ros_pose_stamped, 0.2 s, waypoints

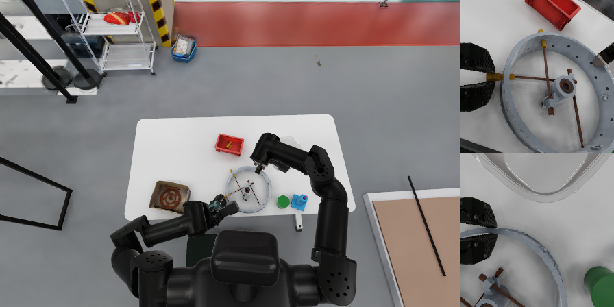R 494 -140 46, -1 0 -100, -86 50 1, 9. L 347 53 26, 58 -25 -78, -78 -45 -44, 12. Camera 69 41 1227, 41 -2 -91, -2 -100 2
right_pose: {position: {x: 0.4937, y: -0.1403, z: 0.0461}, orientation: {x: 0.498, y: -0.867, z: -0.003, w: 0.006}}
right_gripper: {position: 0.0086}
left_pose: {position: {x: 0.3466, y: 0.0525, z: 0.0265}, orientation: {x: -0.785, y: 0.523, z: -0.327, w: 0.062}}
left_gripper: {position: 0.0123}

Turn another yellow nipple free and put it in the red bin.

right_pose: {position: {x: 0.4933, y: -0.1404, z: 0.0460}, orientation: {x: 0.498, y: -0.867, z: -0.003, w: 0.006}}
right_gripper: {position: 0.0000}
left_pose: {position: {x: 0.3424, y: 0.0497, z: 0.0258}, orientation: {x: -0.758, y: 0.530, z: -0.358, w: 0.129}}
left_gripper: {position: 0.0000}
